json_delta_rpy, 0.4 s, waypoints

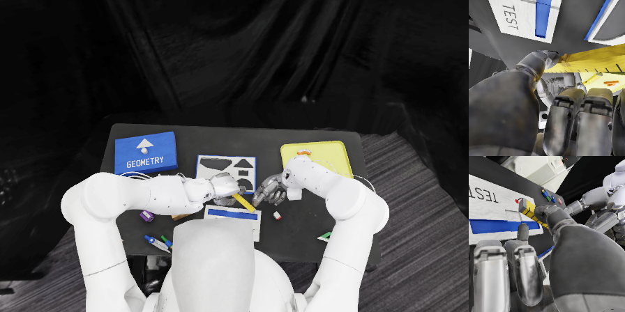R 369 -111 109, -74 64 -19, -28 -3 96, 21, tips -43 -82 197, -42 -109 196, -22 -77 99, -3 -78 93, 16 -85 82. L 395 -43 123, 2 -31 -95, 74 -63 22, 17, tips -45 79 195, -47 105 194, -28 75 100, -8 77 94, 9 86 86. Camera 78 -28 1154, 43 -1 -90, -1 -100 0

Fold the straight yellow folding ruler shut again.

{"right": {"position": {"x": -13.1, "y": 10.7, "z": -3.7}, "rotation": {"roll": 0.0, "pitch": -0.5, "yaw": -0.5}, "grip": 0.21}, "left": {"position": {"x": -0.1, "y": 0.1, "z": -0.1}, "rotation": {"roll": -0.1, "pitch": 0.0, "yaw": 0.0}, "grip": 0.09, "thumb": {"thumb_x": -0.2, "thumb_y": -0.3, "thumb_z": 0.1}, "ring": {"ring_x": 0.1, "ring_y": -0.1, "ring_z": 0.1}, "little": {"little_x": 0.0, "little_y": 0.1, "little_z": -0.1}}}
